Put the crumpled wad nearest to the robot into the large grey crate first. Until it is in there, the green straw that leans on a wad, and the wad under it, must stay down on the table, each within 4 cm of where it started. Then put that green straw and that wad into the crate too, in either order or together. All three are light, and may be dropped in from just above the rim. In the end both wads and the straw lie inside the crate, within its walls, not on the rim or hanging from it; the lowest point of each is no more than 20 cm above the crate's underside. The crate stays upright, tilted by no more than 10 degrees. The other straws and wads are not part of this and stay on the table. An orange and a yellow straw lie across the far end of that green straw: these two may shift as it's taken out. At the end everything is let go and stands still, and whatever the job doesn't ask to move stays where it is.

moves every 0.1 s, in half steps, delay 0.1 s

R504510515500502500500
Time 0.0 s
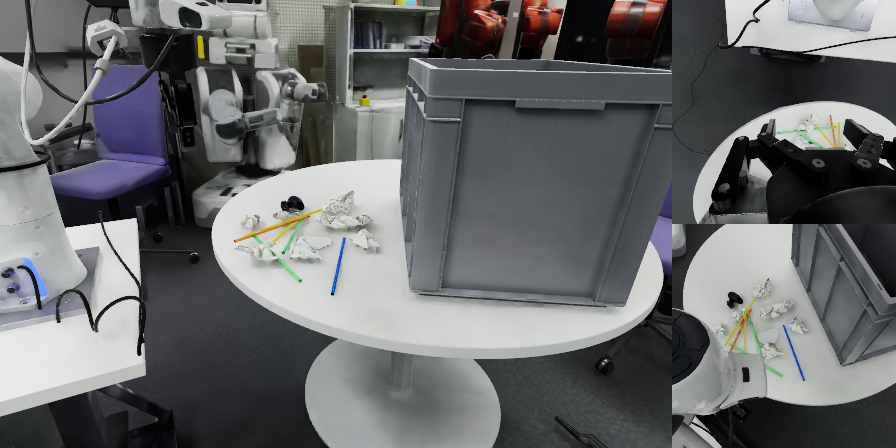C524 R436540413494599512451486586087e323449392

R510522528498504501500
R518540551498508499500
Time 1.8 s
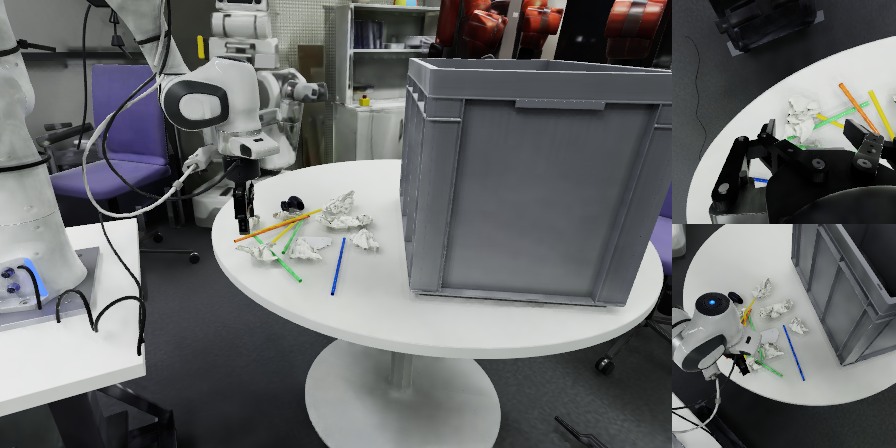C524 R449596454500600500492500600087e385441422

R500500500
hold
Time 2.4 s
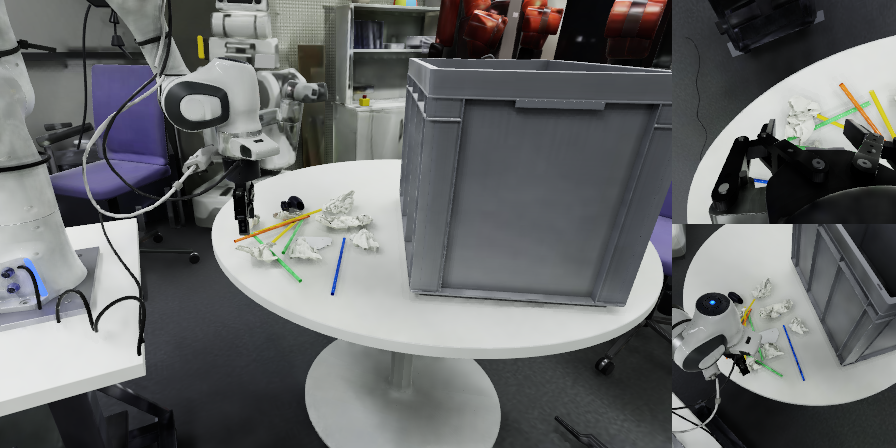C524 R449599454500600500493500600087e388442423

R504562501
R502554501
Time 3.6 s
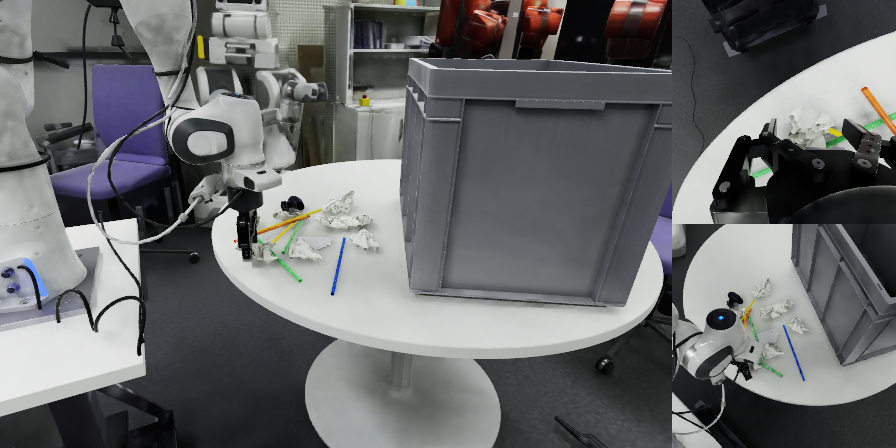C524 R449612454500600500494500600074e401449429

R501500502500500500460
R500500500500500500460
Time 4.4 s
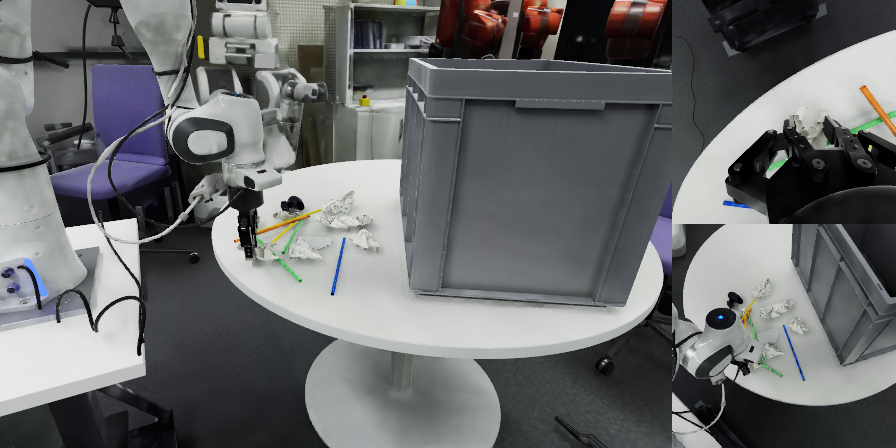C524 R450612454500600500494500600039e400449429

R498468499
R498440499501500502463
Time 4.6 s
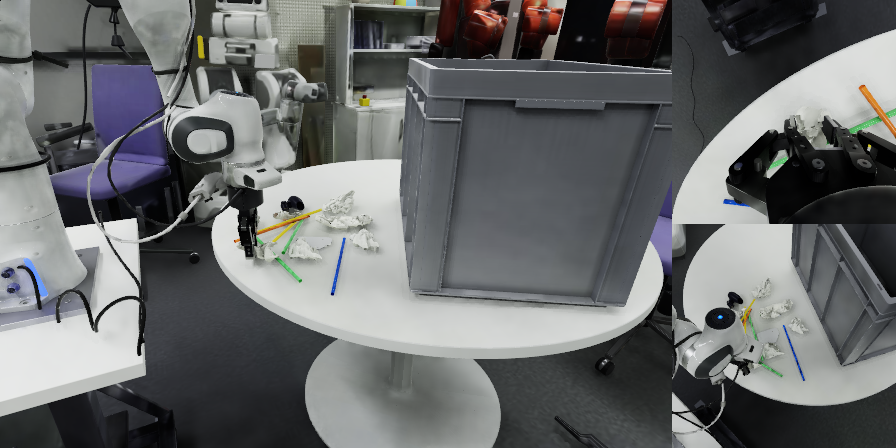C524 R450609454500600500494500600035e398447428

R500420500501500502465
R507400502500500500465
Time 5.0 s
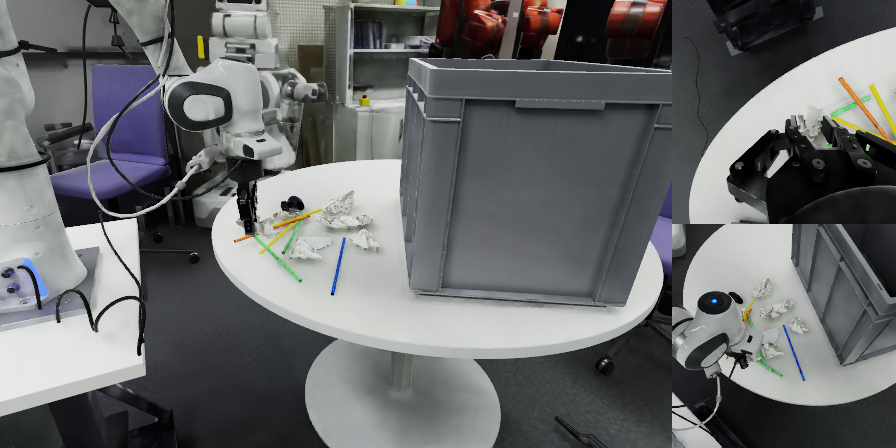C524 R451593454501600500494500600035e384441421

R535372507502500491490
R544374509502500491490
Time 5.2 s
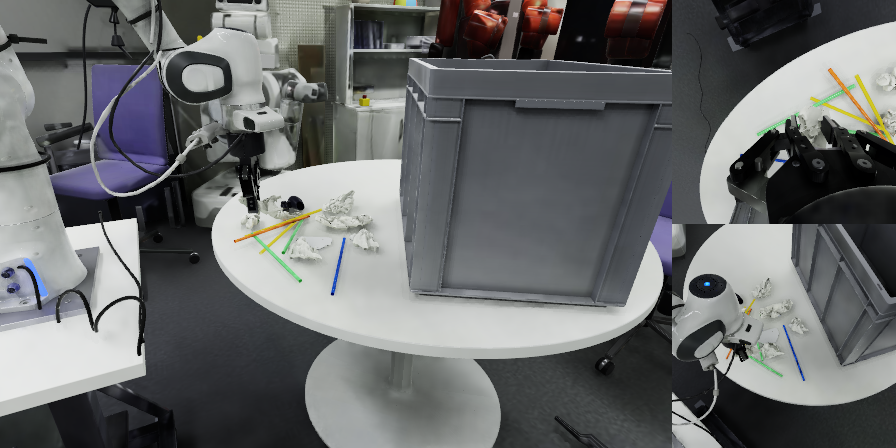C524 R456577456505600501494499600035e371438415

R546376508502500491490
R550376509503500489490
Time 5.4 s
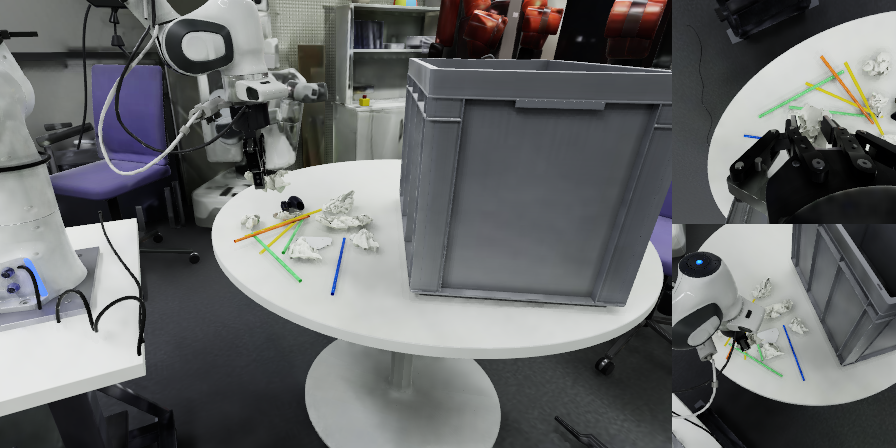C524 R461564457509600502494498600035e364437412

R550378507503500489490
R548378508503498489490
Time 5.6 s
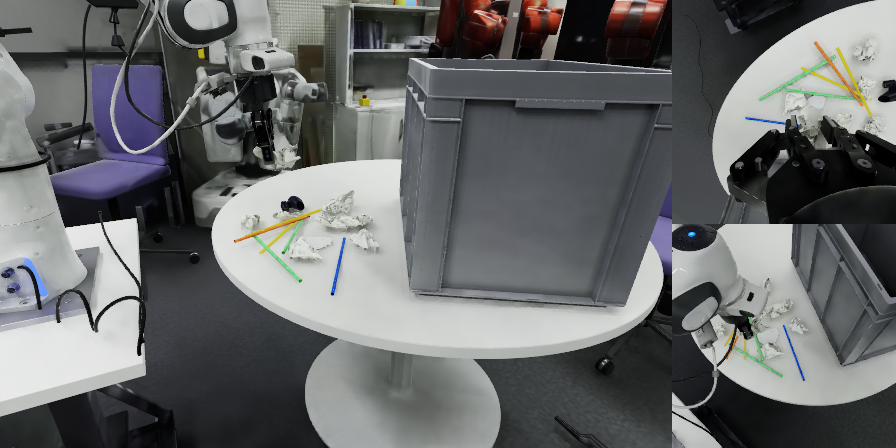C524 R466551458514599504494497600034e360437410

R548376509503498487490
R549376511503500487490
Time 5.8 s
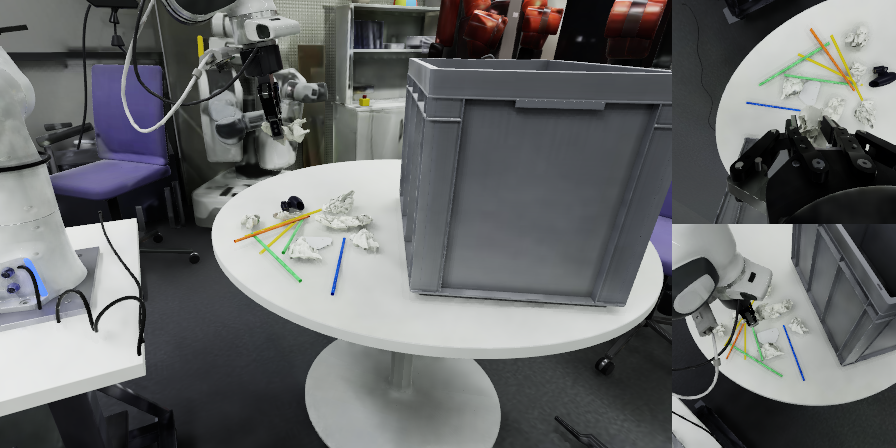C524 R471541459518598505494496600034e357437409

R548376509503500487490
R553378510503500487490
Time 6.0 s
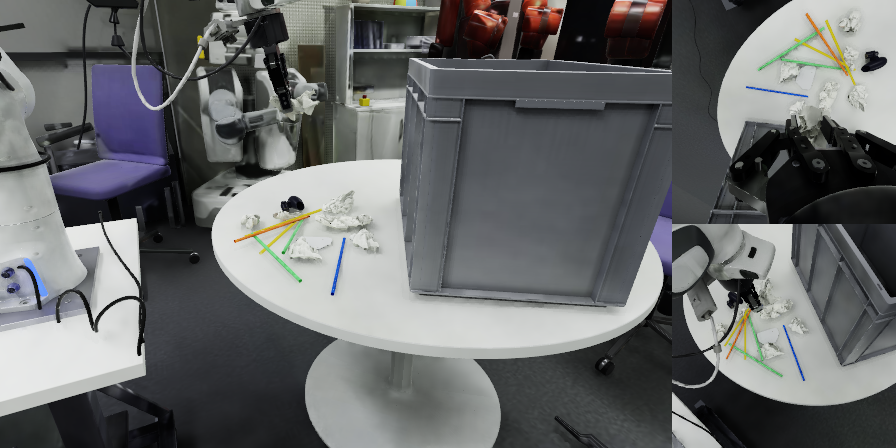C524 R477525461524597506494495600034e355438408

R557380509502500485490
R567388508503500487490
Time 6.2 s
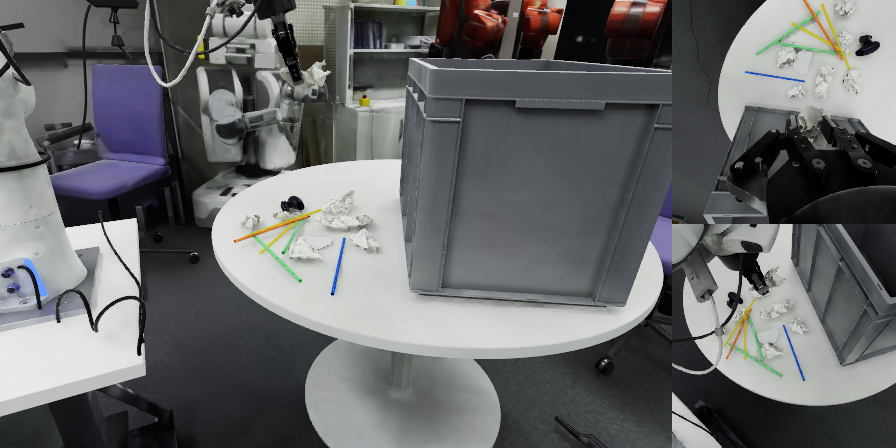C524 R483512462530595508493494600034e355437408

R578396512503500487490
R598412510503498487490
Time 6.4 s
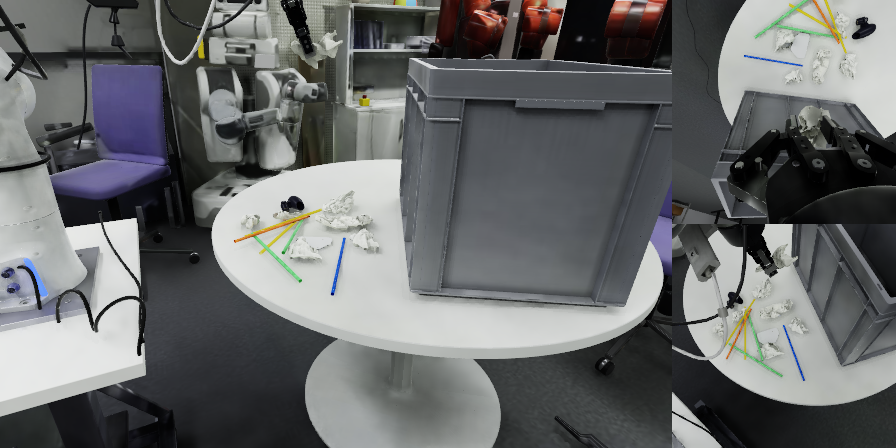C524 R489503462534594509493493600034e357437409

R607420510503498487490
R620442506503500489490
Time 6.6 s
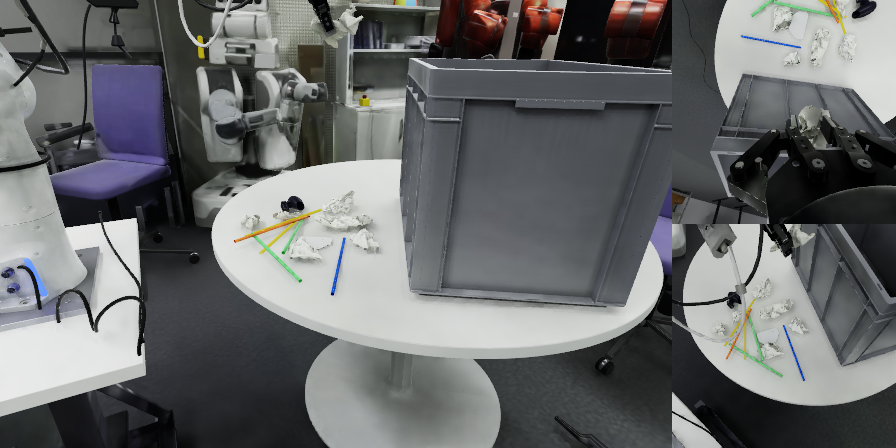C524 R499494464539591510493493599034e363437411

R629458508503500489490
R635484508503498489490
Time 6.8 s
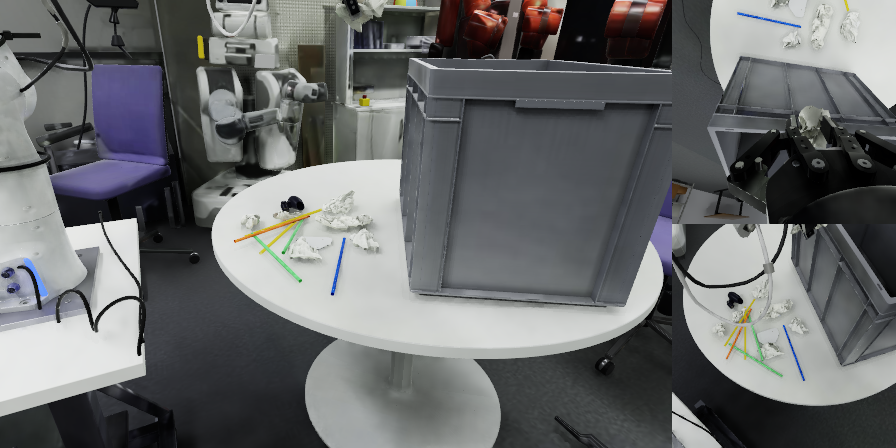C524 R512489464543590510493492599034e372438414

R636496506504498491490
R633512502504498491490
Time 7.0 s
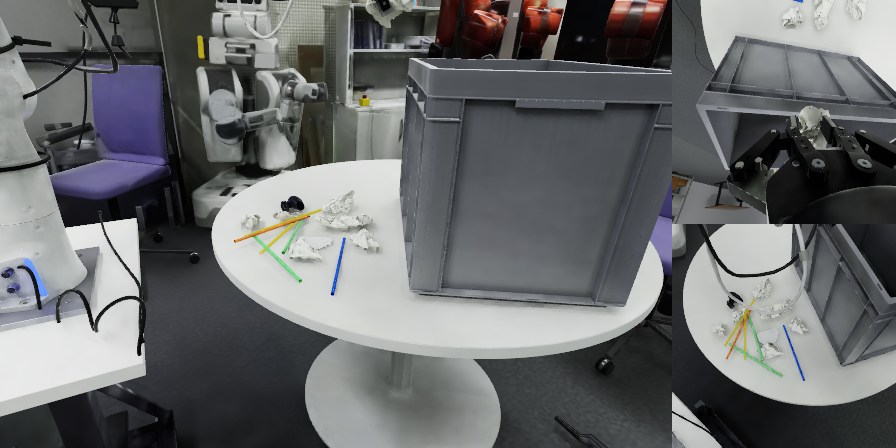C524 R529488465548587512492491599034e385441419

R633522502502500493490
R621530504503500495490
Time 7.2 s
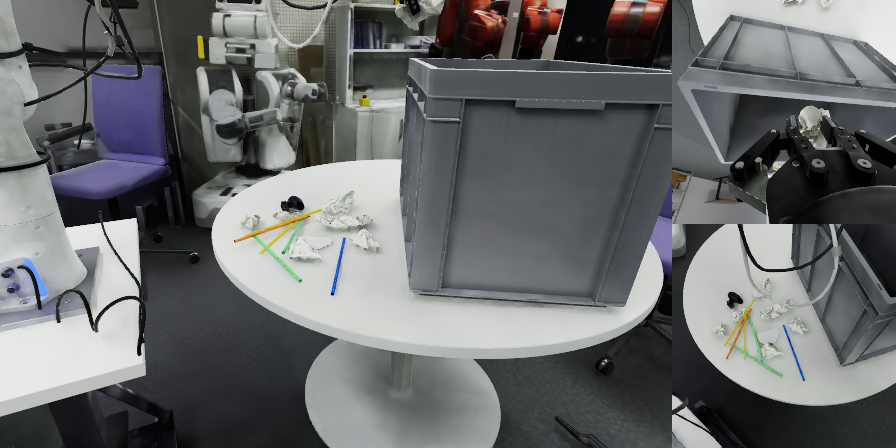C524 R543491464551585512492491599034e396446422

R613528504
R591522500
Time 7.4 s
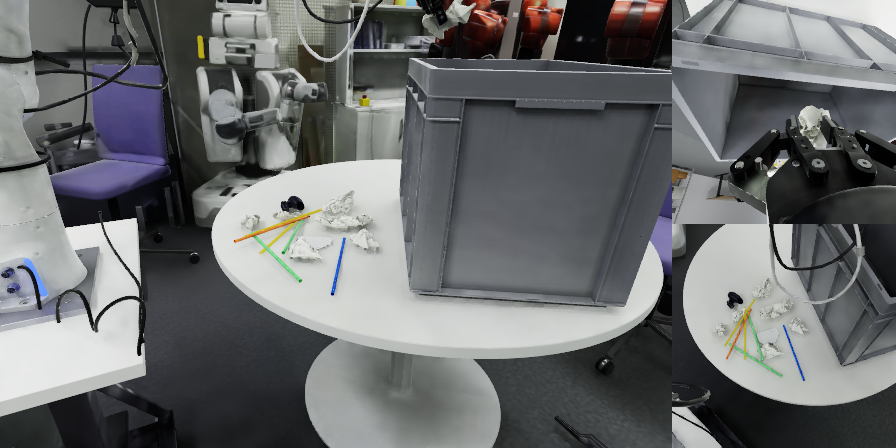C524 R555495465552585512492490599034e406452425

R577518500
R555510503
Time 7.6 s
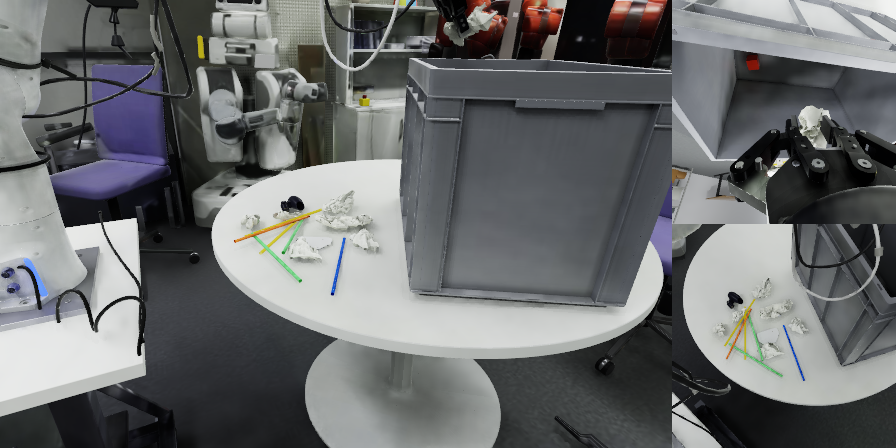C524 R563497464551585512492490599034e414458427

R542508503
R519502501
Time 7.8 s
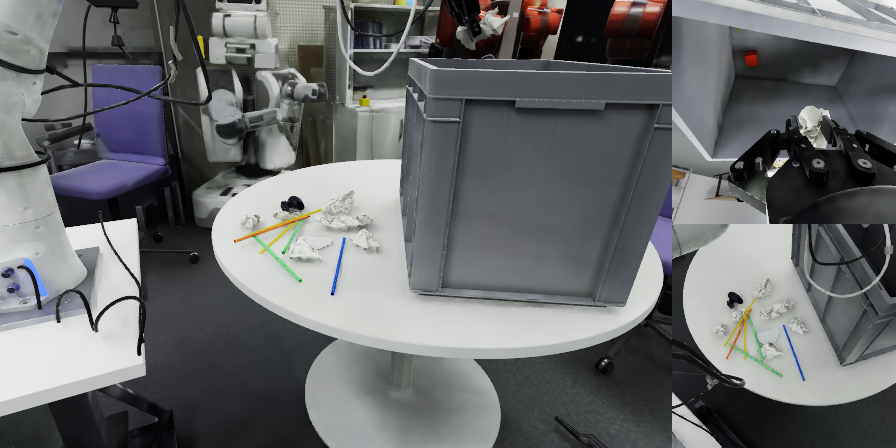C524 R568498465551585512492490599034e419463428

R504498501
R496496501
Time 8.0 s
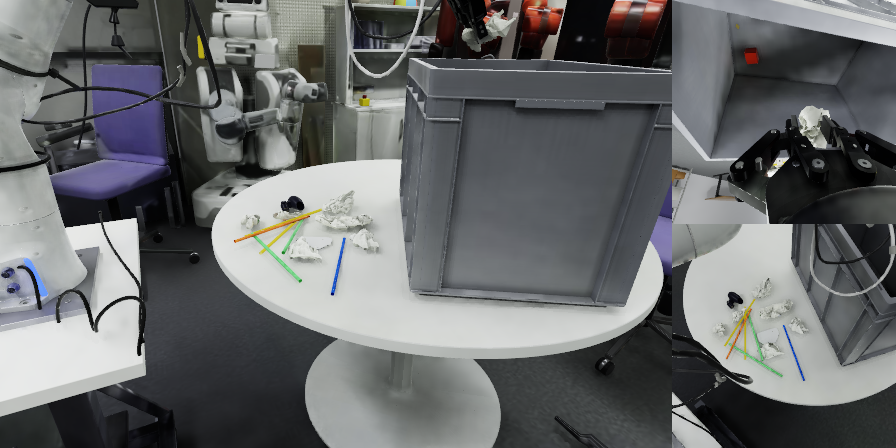C524 R569499465551585512492490599034e421464428

R496496499
hold
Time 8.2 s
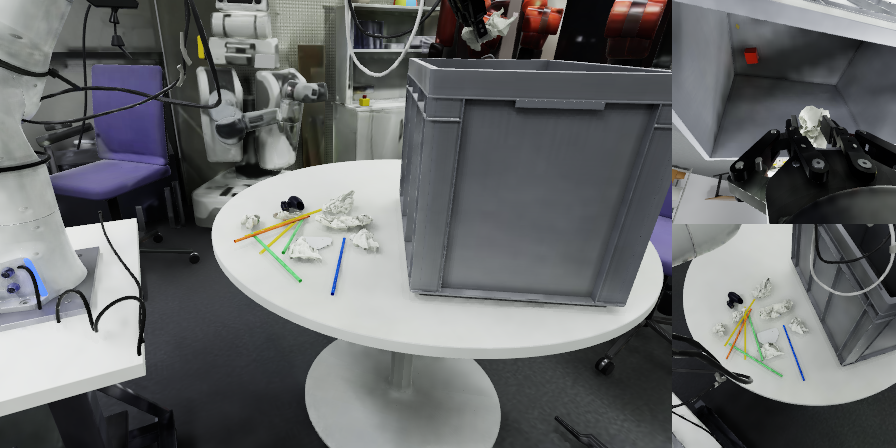C524 R568498465551585512492490599034e421464428

hold
hold
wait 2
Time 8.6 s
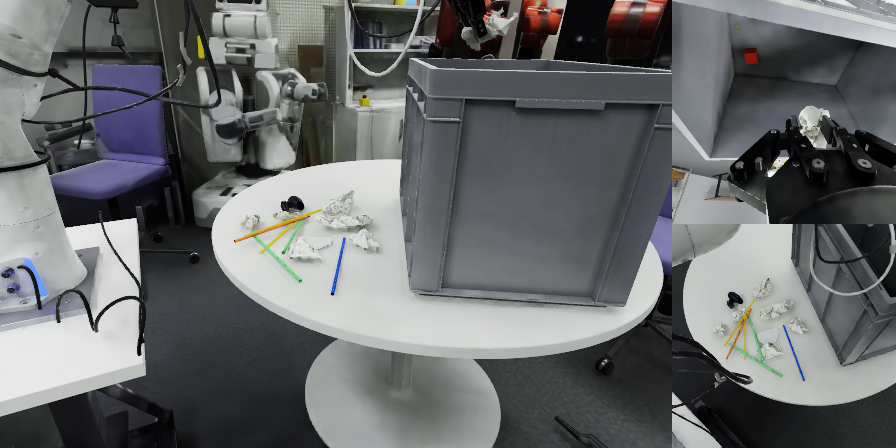C524 R568498464551585513492490599034e420464428

R501500502500498500540
R501500502500500500540
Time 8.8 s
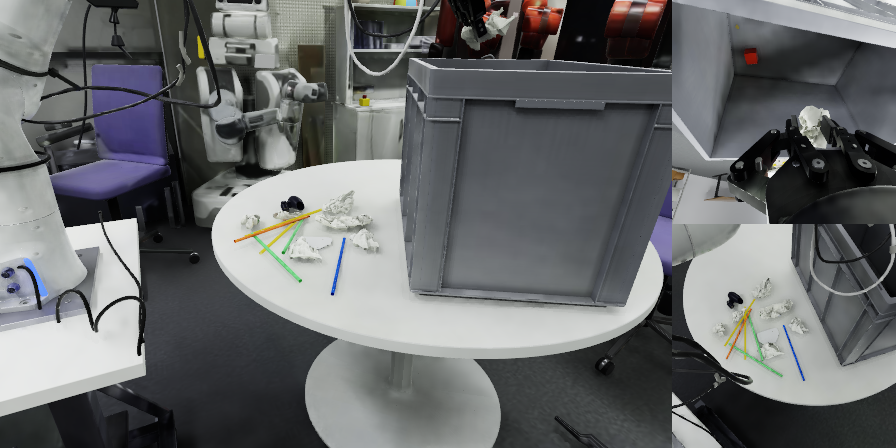C524 R568498465551585513491490599034e420464428

R500500500500500500540
R500498500500500500540
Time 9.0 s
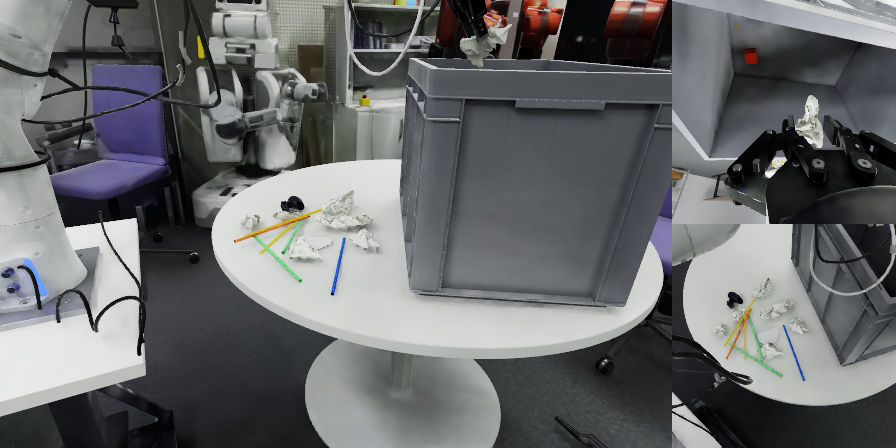C524 R568498465551585513491490599050e420464428

R500498500500500500536
R500496500500500500528
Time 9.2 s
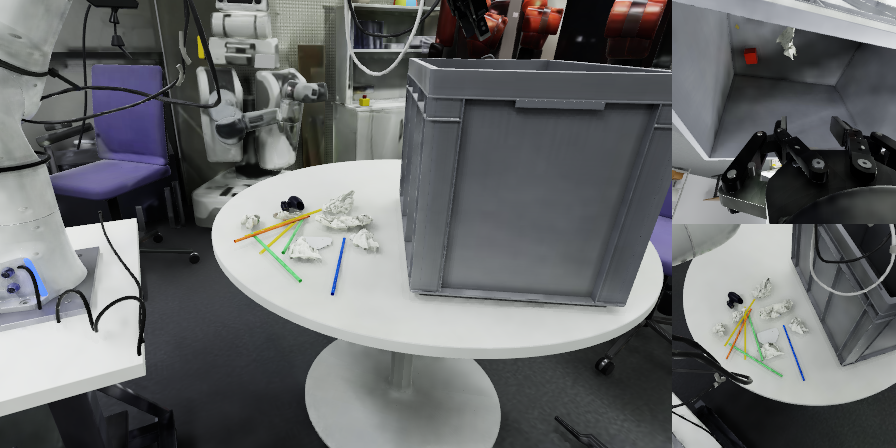C524 R568498465551585513491490599063e420464428

R487490499500500500519
R473484499500500500511
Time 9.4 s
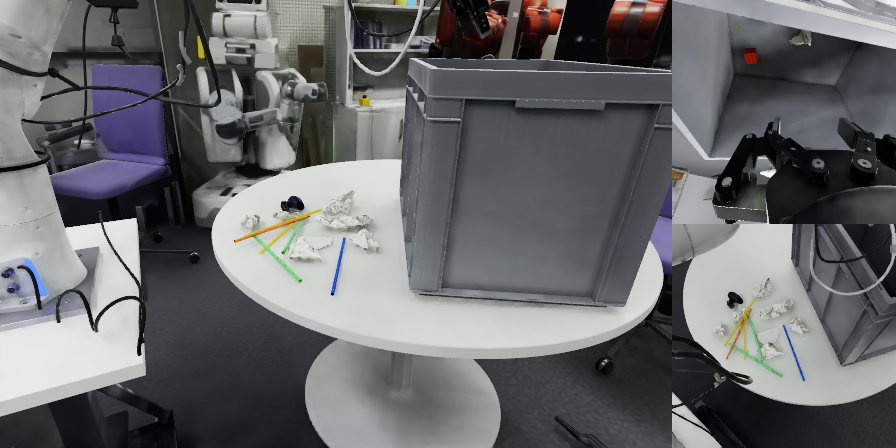C524 R568497465551585513491490599084e419463427

R447478502
R433476504
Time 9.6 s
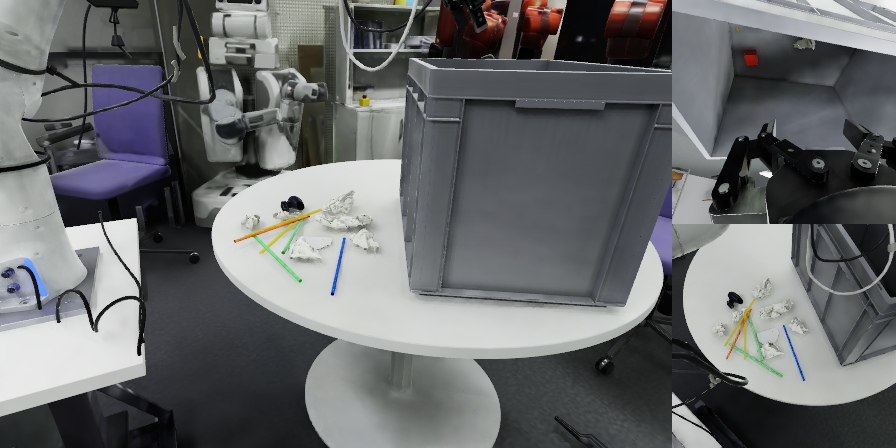C524 R564495465551585513491490599086e417460427

R409480509496494501500
R395482510494488502500
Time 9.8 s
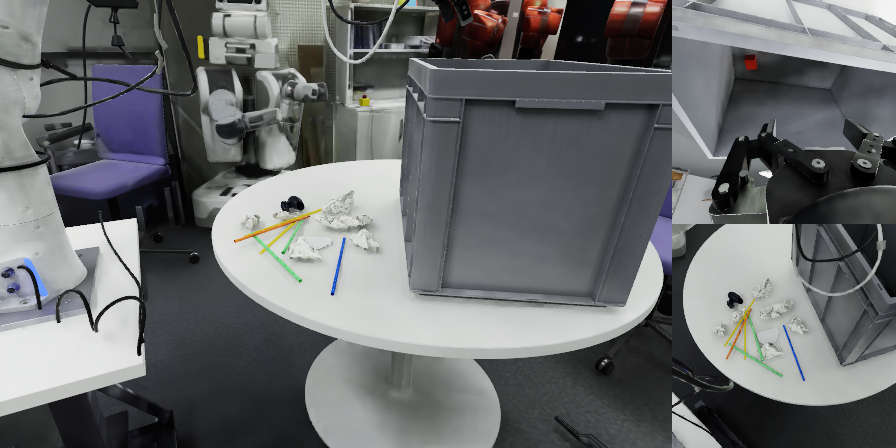C524 R554492466550586514489491599086e407452425

R377490513491478505500
R369498515490472507500
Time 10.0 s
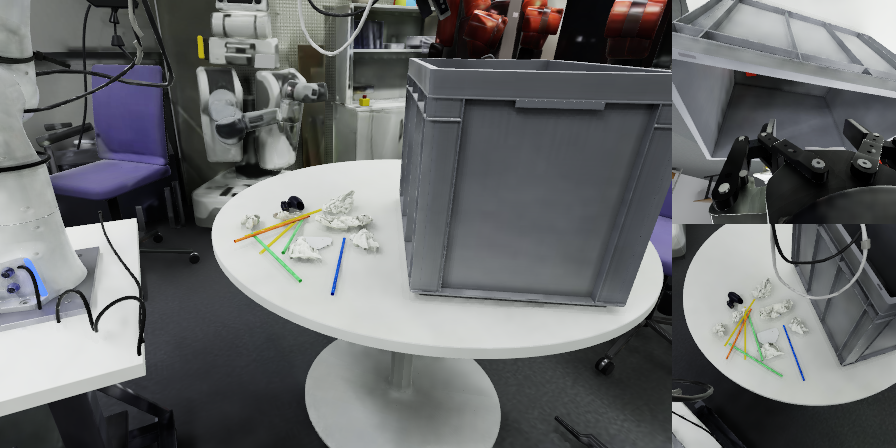C524 R542491468548587515481494598086e397446423

R371514515488468510500
R376526518488466508500
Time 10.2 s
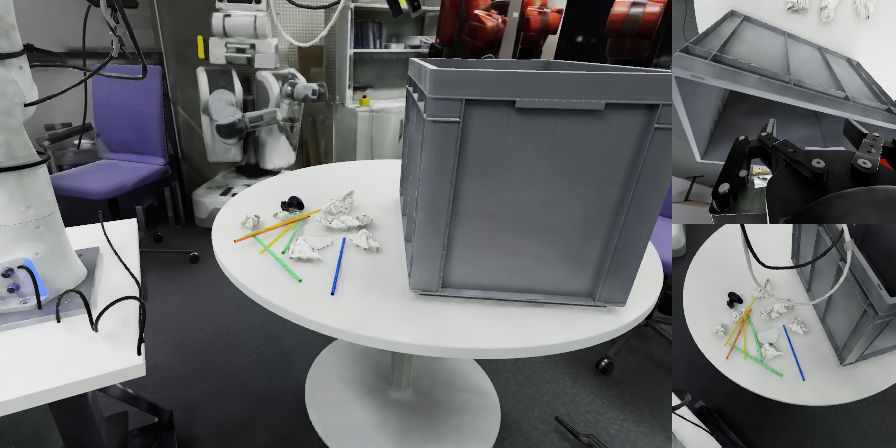C524 R528491470543589516470497595086e388442420

R390544516488466508500
R400552513490466509500
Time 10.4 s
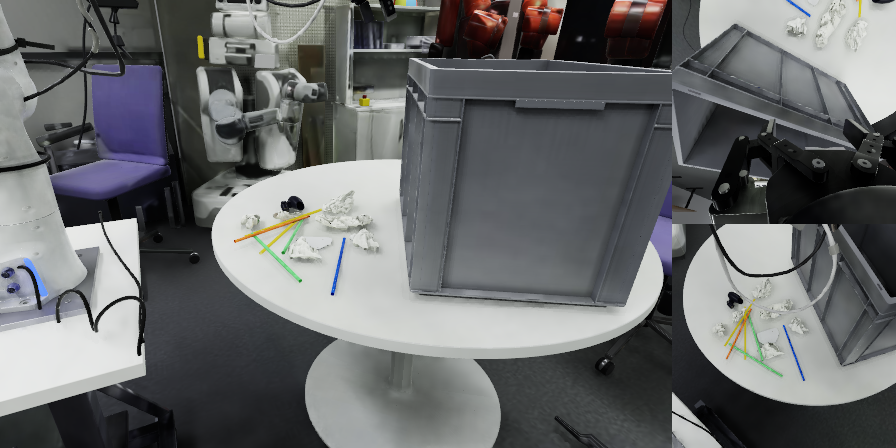C524 R515495472538591517458501591086e380439418

R416562511490466509500
R424568509488466510500
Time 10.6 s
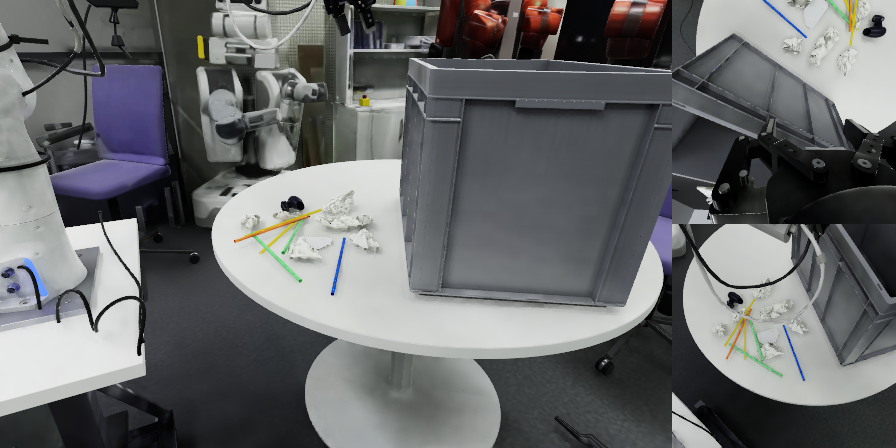C524 R506502473532593518446502584086e375438416

R432578510488466508500
R443582510488464508500
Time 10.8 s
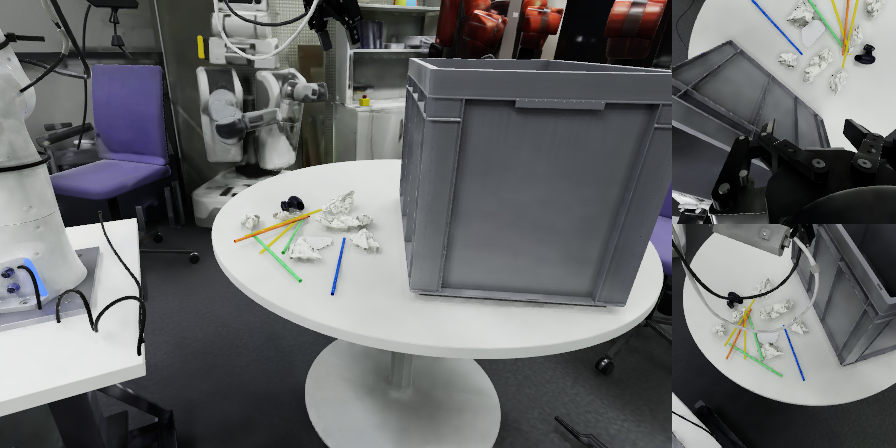C524 R498510474526595516436505576086e373438415

R452588505490464507500
R456588506490466509500
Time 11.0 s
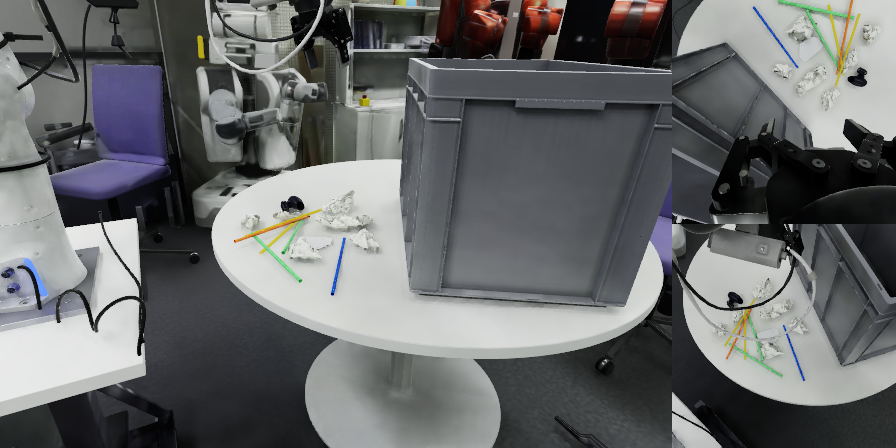C524 R493519474521597515426506567086e372438415

R460592507488466510500
R463596508488466508500
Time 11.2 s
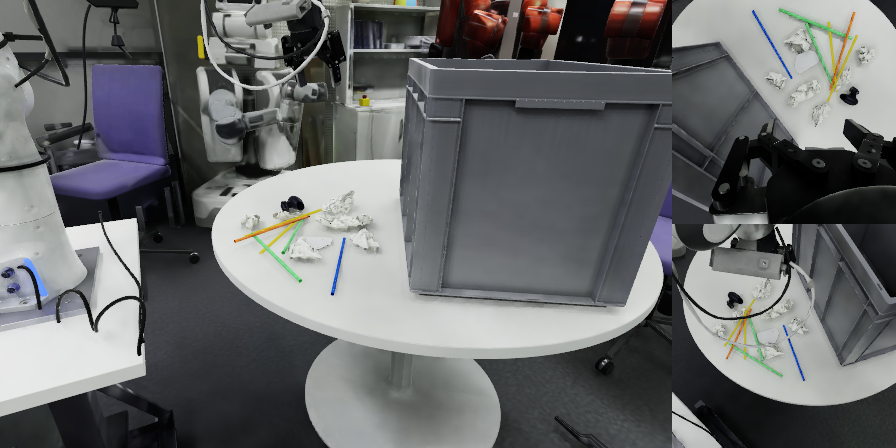C524 R488529475515598513417505556086e373438416

R463600508488466508500
R458602507488466508500
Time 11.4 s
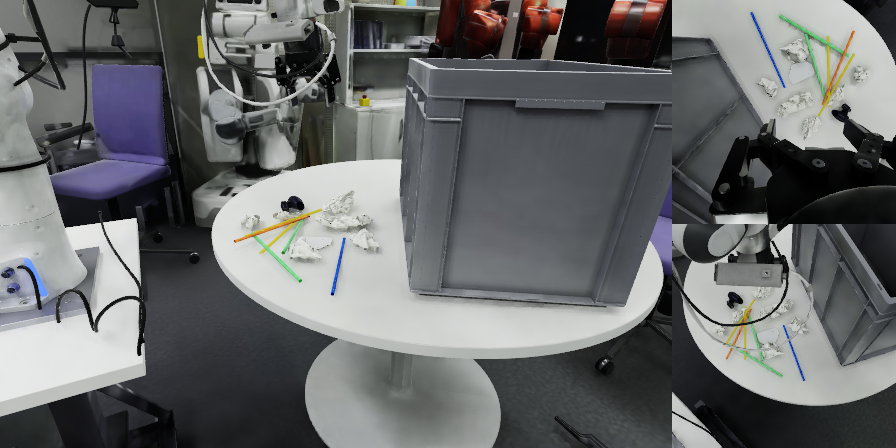C524 R483539476511599511411505545086e375438418

R460610507488466508500
R463618508488466508500
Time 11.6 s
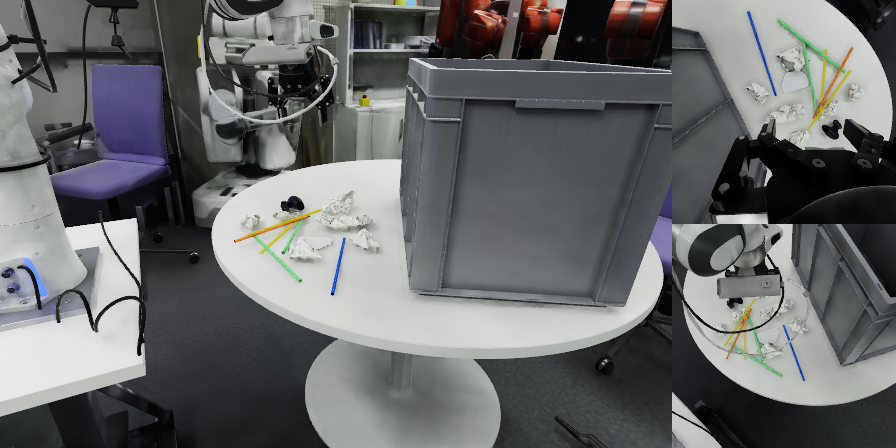C524 R478550476506600507405503532086e378439420

R470628504490468507500
R475628507491472505500
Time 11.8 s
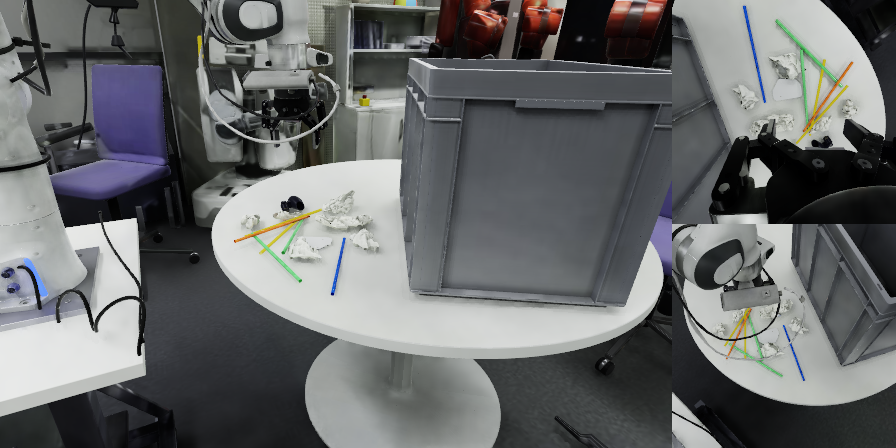C524 R474564477502600503402501520086e383441423

R485620504495482504500
R489612505496488501500
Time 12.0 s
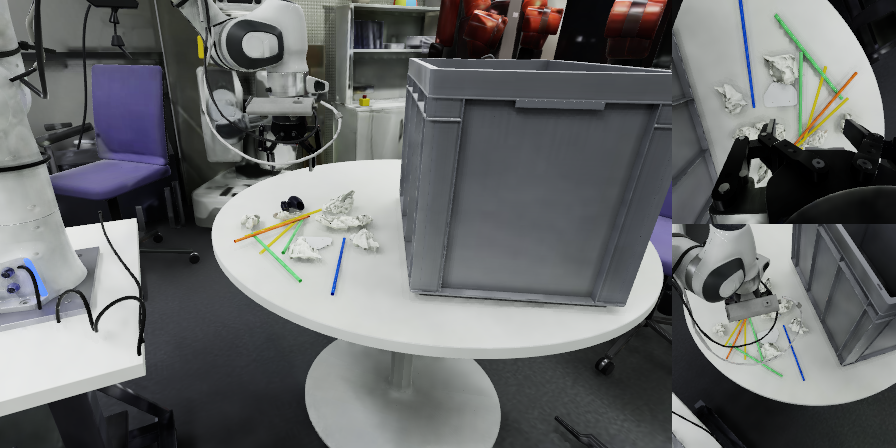C524 R471577477500600501401500513086e389443427

R499590502
R501578502
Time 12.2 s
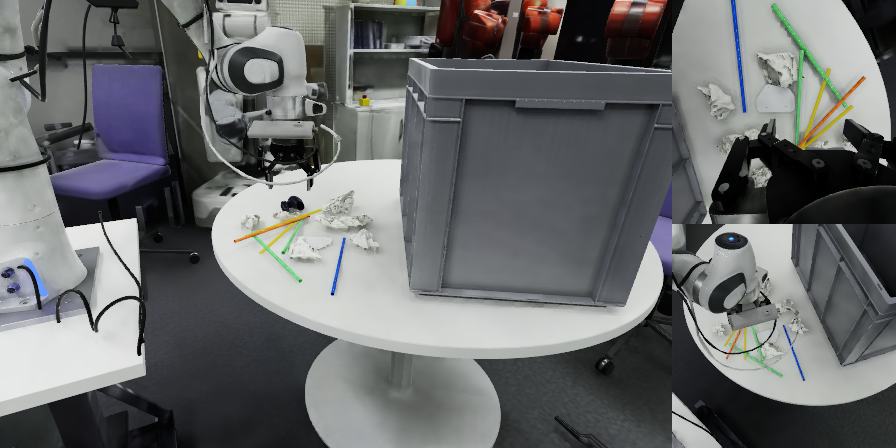C524 R471585477500600500401500510086e393446429

R502554501
R504540501
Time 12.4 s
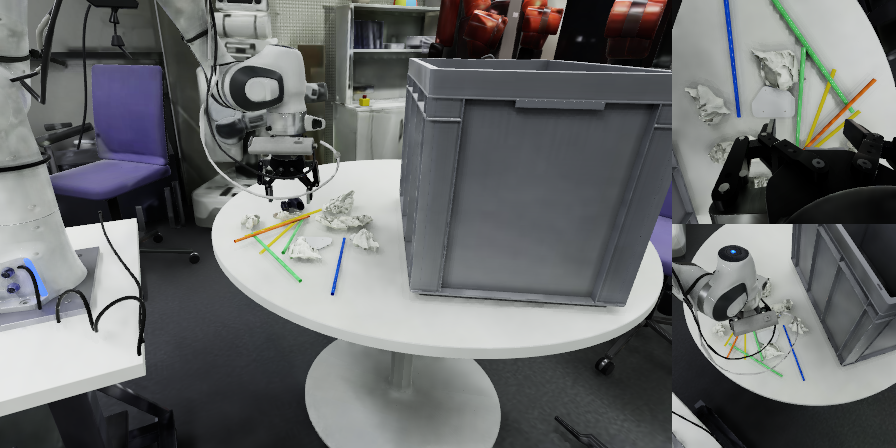C524 R470594477500600500400500510086e398448432

R504518501
R504506501
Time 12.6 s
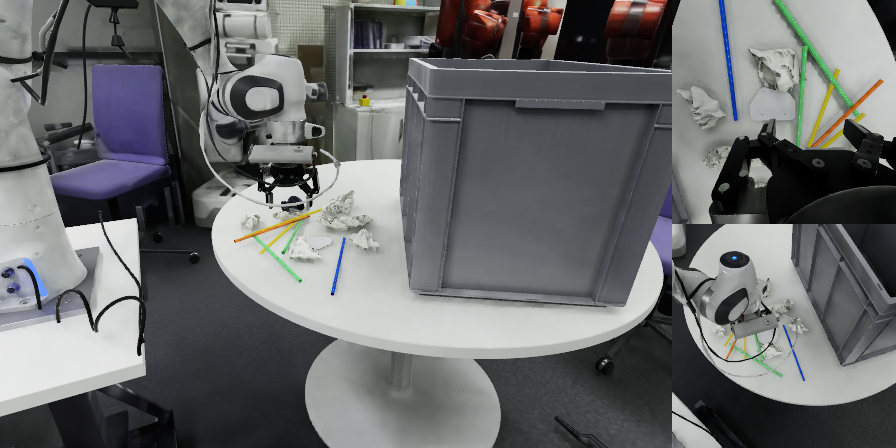C524 R470596477500600500400500510086e400449433

R504498501
R504498501
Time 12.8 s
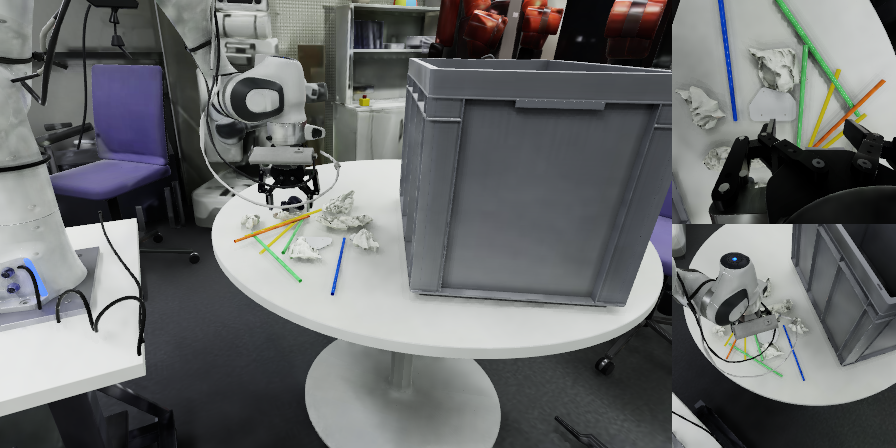C524 R471596477500600500401500510086e400450433

hold
hold
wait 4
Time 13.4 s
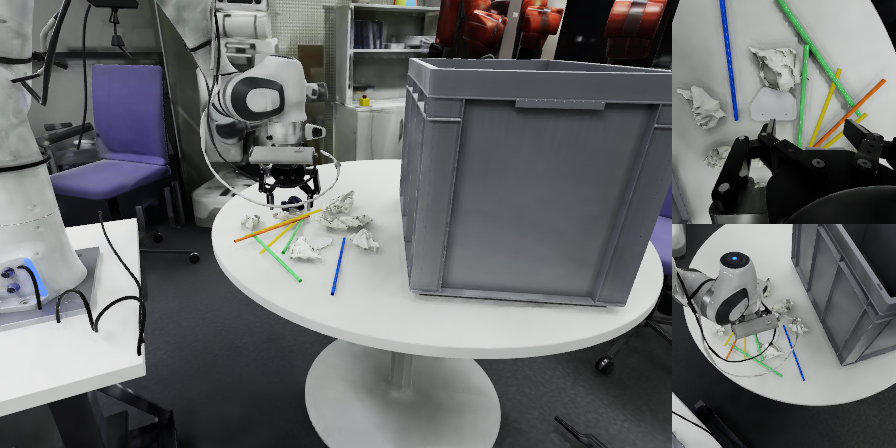C524 R471596477500600500401500510086e400450433

hold
R500520500500502500460
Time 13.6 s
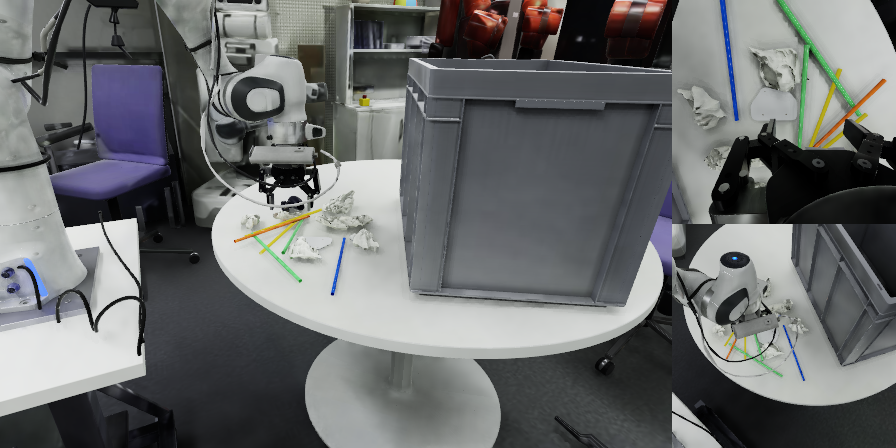C524 R471596477500600500401500510086e400450433

R501538502500502500460
R503558503500500500460
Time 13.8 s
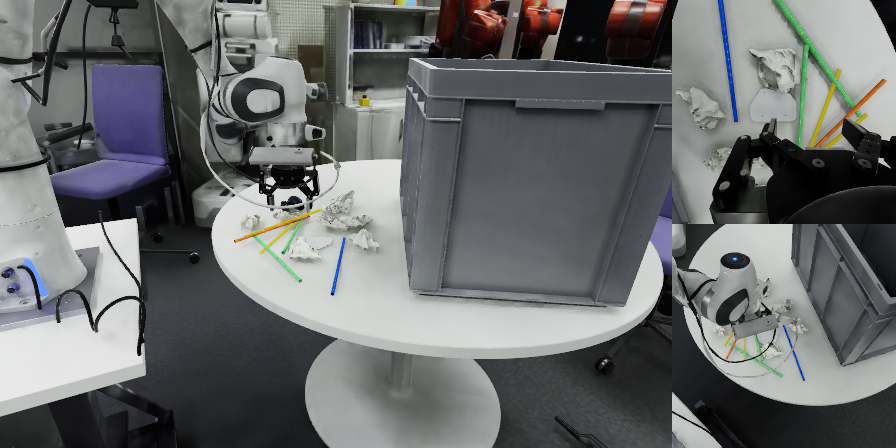C524 R470599477500600500401500511074e402451434

R505562503500500500460
R502552501500500500465
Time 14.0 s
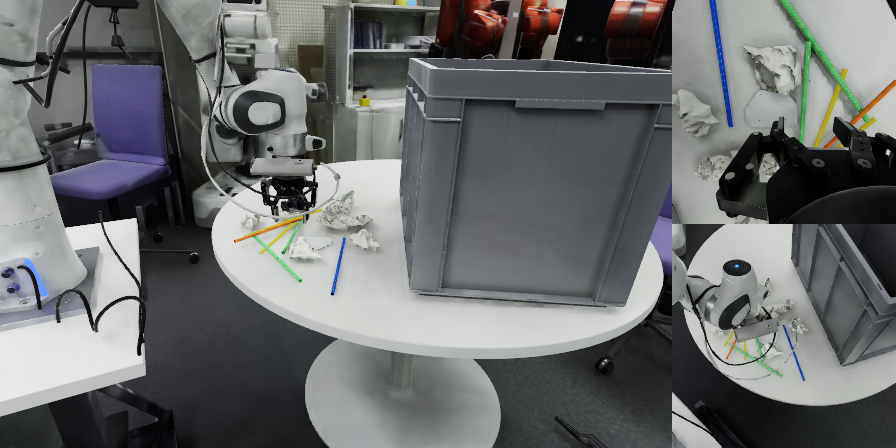C524 R470604477500600500401500511061e405454436

R502544501499500498474
R502528501499500498483
